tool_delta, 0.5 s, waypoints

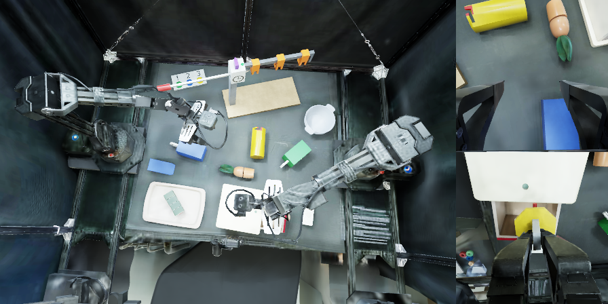R 138 881 62, 1 100 2, 9 -3 100, 8. L -65 915 321, 54 82 -21, -36 -1 -93, 60. Camera 1054, 0 96 27, 100 0 0

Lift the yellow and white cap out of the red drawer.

R556509497496495496492 L495561595528509500501
